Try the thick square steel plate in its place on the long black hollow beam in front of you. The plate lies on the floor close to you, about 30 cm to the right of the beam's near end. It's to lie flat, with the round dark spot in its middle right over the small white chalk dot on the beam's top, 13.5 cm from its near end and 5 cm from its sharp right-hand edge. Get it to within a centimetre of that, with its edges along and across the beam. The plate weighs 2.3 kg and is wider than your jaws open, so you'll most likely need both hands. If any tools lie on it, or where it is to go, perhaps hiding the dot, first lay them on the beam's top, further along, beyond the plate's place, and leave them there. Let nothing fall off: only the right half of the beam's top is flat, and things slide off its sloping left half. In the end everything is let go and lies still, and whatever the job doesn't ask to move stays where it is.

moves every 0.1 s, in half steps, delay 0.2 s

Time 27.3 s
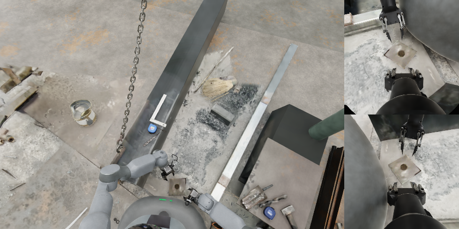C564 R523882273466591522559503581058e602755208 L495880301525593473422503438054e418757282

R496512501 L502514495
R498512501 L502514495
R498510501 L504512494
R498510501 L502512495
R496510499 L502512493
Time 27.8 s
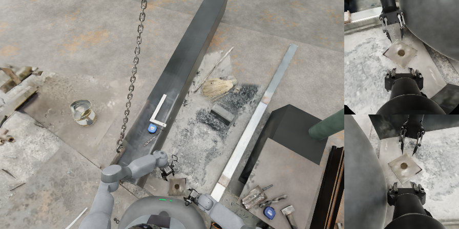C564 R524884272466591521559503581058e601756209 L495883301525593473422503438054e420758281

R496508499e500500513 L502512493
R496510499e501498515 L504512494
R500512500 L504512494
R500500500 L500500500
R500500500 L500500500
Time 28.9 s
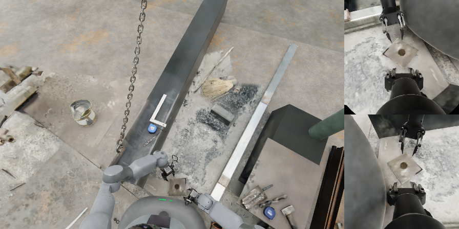C564 R523886273466591521559503581058e601756211 L496884301525593472422503438054e422758281

R481496513 L514498487
R482496515 L516498484
R482496517 L519498481
R484492516 L522498478
R480486522 L529496473
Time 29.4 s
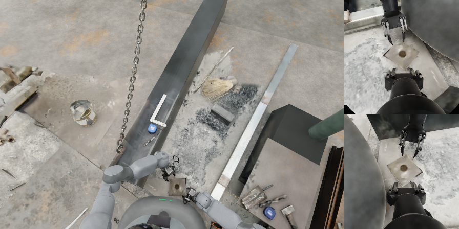C564 R521886275466592521559504581058e600757212 L498883300524593473422502438054e422758281

R473482526e497500522 L538492468
R469478532506500504500e496498527 L543490464498502494500
R464476536508498504500 L548488460497504492500
R460472539508498506500 L555486456495504491500
R457470540506500506500 L555486456495502491500
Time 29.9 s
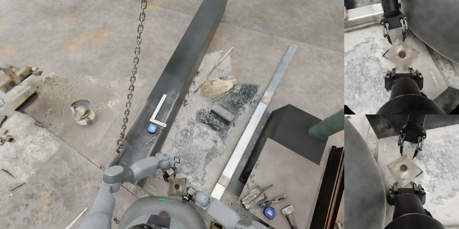C564 R521886275468593519559504581059e600757215 L498884299521594475422501437056e422759280

R455468541507500508500 L558484459495502491500
R453466541510500509500 L559482457494504489500
R452466544510498509500e498498524 L561480456494504489500
R450464545510498509471e497496528 L564478457495504487471
R447462543510498509471 L566476458495504487471
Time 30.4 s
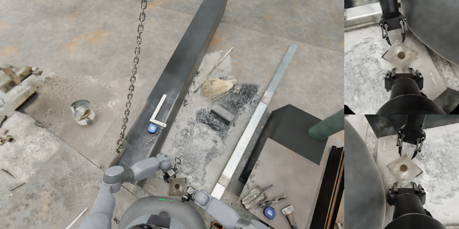C564 R521886275470594518560504580060e599757217 L498883297520595475422500437056e422759280

R444460547510498511472 L570474457494504487472
R439458550510498511490 L572472458494504487490
R438454553510498511490 L574468458493504485490
R435448556511498513490e496496531 L576462457493506485490
R433442557511498515490e500492532 L576454457493506485490
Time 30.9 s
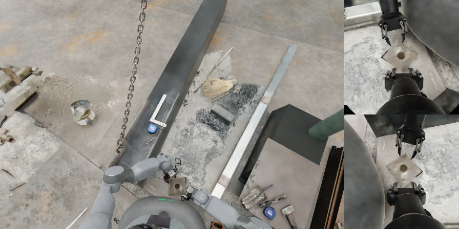C564 R522885276472595517560504580059e600756219 L498883297519595476423499436055e422759280

R433434557513498514490 L576448455492506484490
R431426553513498514490 L575442453492506484490
R416400564517498518477e509484520 L571438455492504484476
R410410571518498521482e503488522 L573440454492504484482
R422426562517498518489e500492519 L600444441490508478489
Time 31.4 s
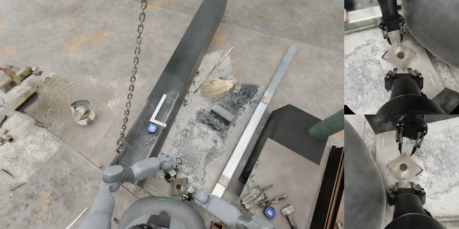C564 R522881276473595515560504580042e601754221 L495880299516596477424498435039e421758281

R426434557516496516494 L620436425489510474495e509506495
R490494501 L609446435490508476500
R502504495 L522490484
R503502497 L492504501
R503502497
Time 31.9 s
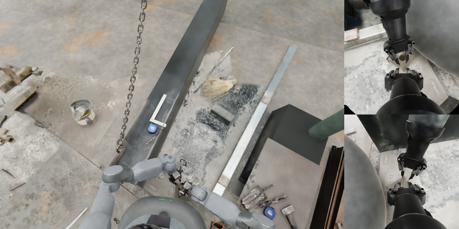C564 R512872284465591522559503581031e602752224 L509872291525593472421503438028e421758281

hold
hold
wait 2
R513502489501500502505 L500502500
R526504478502502506505 L500504500499496498500
R548510460503504508515 L497508499497492497512
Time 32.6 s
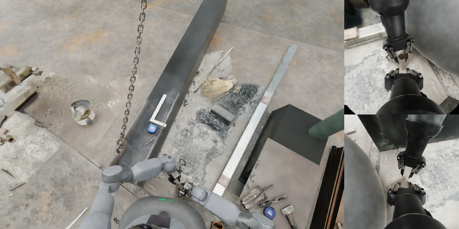C564 R512872284464591523559503581032e603751222 L509873291526593472422503438028e420758280

R558512453504504507512 L493510498495492498512
R552512459504502505508 L494508500497494499508
R550512462503502503509 L496508501497492499510
R546512461503502503507 L498508501497492497509
R549514458501502502505 L496508501497494497506
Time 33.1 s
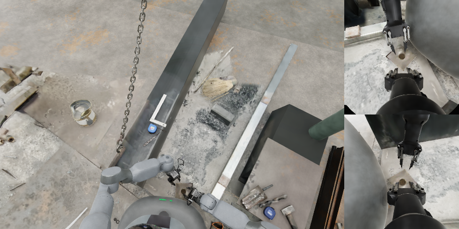C564 R522874275459587528560503580048e609746214 L508874291530591471426503433041e419759279

R530510477 L496504501
R523508482 L498504501498496501508
R516508480 L498504501497496499508
R521510476 L497504499499496498506
R518508483500502500500 L498504501
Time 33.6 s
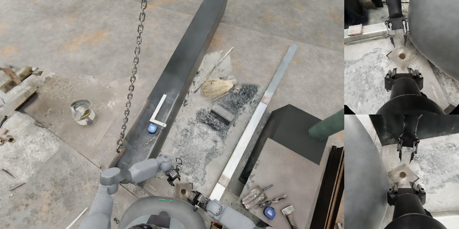C564 R529876269458586529561503579053e612742210 L508876291532590471429503430051e418760278

R515506489
R513506487 L500502500497498499500
R511504490
R509504490
R508504493
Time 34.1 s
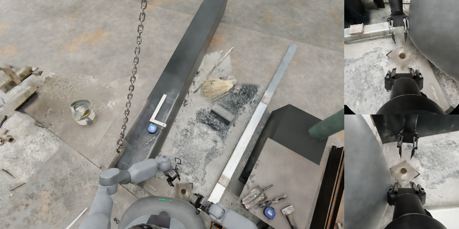C564 R533877265458586529562504579053e613741208 L507876291534589470430502428054e417761277

R510506492
R508504493
R505504496
hold
hold
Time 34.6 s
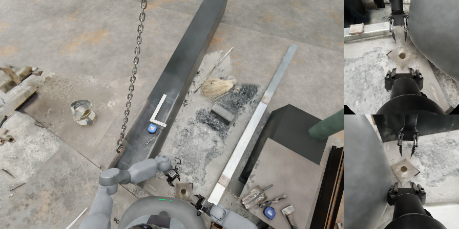C564 R534878263458586529562504579053e613740207 L507876291534589470430502428054e418761277

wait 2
R500504500501500502500 L500504500500498500500
R500506500 L500508500
R499510498 L500510500
R497510499 L500510500
R497512499501498502500 L498510501500498500500
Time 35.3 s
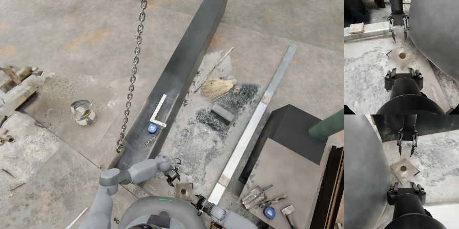C564 R535879264458586530562503578053e613741207 L508877290534589470431502428054e418761277

R499510498 L497508499
R499510496 L498508501
R497510497 L500510500
R497510499 L500512500
R500508500 L498508501
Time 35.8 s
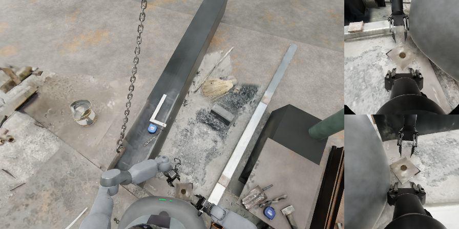C564 R534881264457585530561503579053e612742208 L508879290534589471431502427054e419762276

R499508498 L498508501
R497510499 L498510501
R497512497 L499512498
R497508499 L497510499
R499508498 L497510499
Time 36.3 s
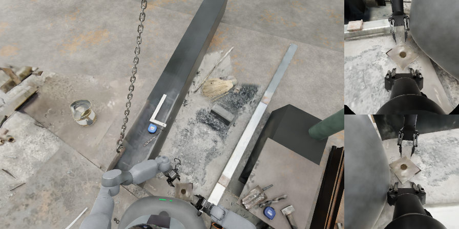C564 R535884264457585530561503579053e611744208 L508881290534589471432502427054e420762276

R499508498 L498510501
R497510499 L497512499
R497510499 L497508499
R497510499 L497504499
R499508498
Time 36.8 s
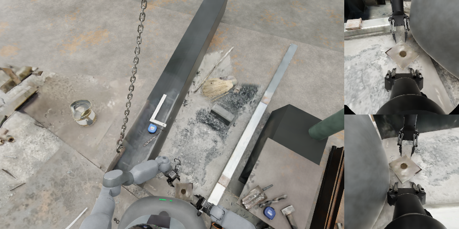C564 R535886264457585530561503579053e610745208 L507883290534589471432502427054e421763276

R499508496
R501512496
R500500500500500500500
R500500500
R504504499
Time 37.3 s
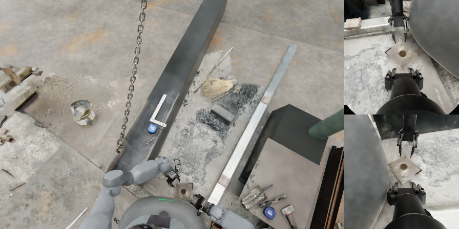C564 R533886265456584531561503579053e609746209 L507884290534589471431502427054e422763276

hold
hold
R499496503 L502500499
R494492506 L505500496
R489492512 L509500490
R487494517 L514500487
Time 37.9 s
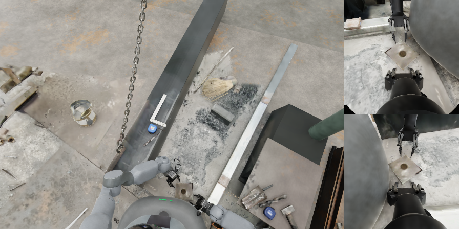C564 R534886264457585530561503579053e609746209 L508884290534589471431502427054e422763275

R484494520 L517498482
R482492521 L519498481
R477488525 L526494476
R470482529 L533490472
R465478533504500505500 L538486468
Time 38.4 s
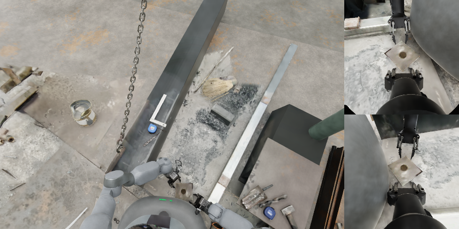C564 R532886265458586529561503579054e609746210 L509884289533590472432502427055e422763275

R462476536506500506500 L543484464496502495500
R459474539506500506500 L547484463496502493500
R455472543506500506500 L550482460495504491500
R452468546507500508500 L555480456495504491500
R448468547508500510500 L557478455495504491500
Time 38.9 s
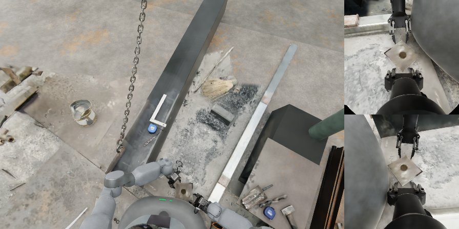C564 R532886266460588527561503579054e609747211 L509884288531591473433501426056e423764275

R448466547508500510500 L559478455494504489500
R446466546508500510500 L559478455494504489500
R445466548510500511500 L559476455494504489500
R443464549510500511500 L560476454494504487500
R444466547510500511500 L560476454494504487500
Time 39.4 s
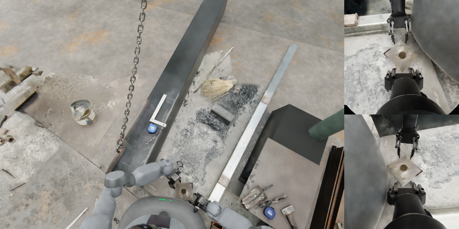C564 R533886266461588526562503579055e609747211 L509884288529592474433500426056e423764275

R444466547508500512500 L560476454494504487500
R442466547508498512500 L560476454494504487500
R442466547510498511500 L560476454494504487500
R442466547511500513500 L560476454494504487500
R441466545511500513500 L561476456494504487500
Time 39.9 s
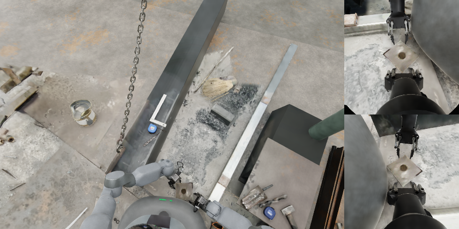C564 R533886266462589526562503579056e609747211 L509884288529592474433500426056e423764275

R441466545509500514509 L561476456494504487500
R441466545509500514500 L561476456494504487500
R441466545511500513500 L561476456494504487500
R441466543511498513500 L559476457494504487500
R441466543509498514500 L560476458494504487500
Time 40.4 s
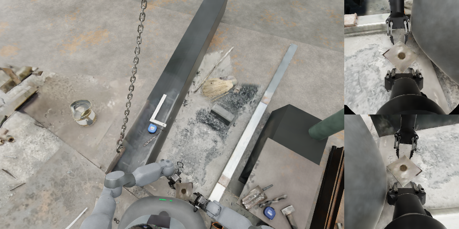C564 R533886267462589527562503578058e608747211 L509884287529592474433500426056e423764275

R440466542508498512500 L560476458494504487500
R440466542508498512500 L560476458494504487500
R440466542508500512500 L560476458494504487500
R440466542511500513500 L560476458494504487500
R440466542511498513500 L560476458494504487500
R440466542509498514500 L560476458494504487500
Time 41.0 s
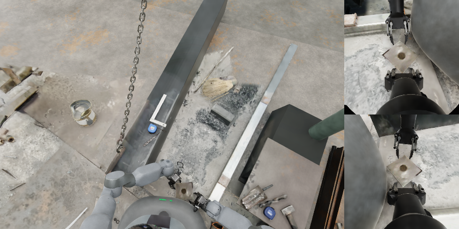C564 R533886267462589527562503579058e608747211 L509884287529592474433500426057e423764275

R440464542509498514500 L560476458494504487500
R440464542509498514500 L560476458494504487500
R439464544508498512490 L562474458494504487472
R438462547508498512490 L564472457494504487472
R434460548509498514490 L565470457494504487472
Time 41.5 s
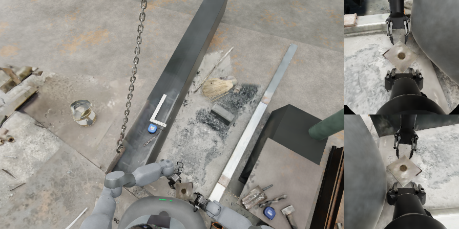C564 R533886267462589527562503579058e608747211 L509884287529592474433500426057e423764275

R433458550511500513490 L567468456494504487490
R433458550511500513490 L569468455494504487490
R431456551511498513490 L571466455493506485490
R428454554511498515490 L575464453493506485490
R426452557511498515490 L577460453493506485490
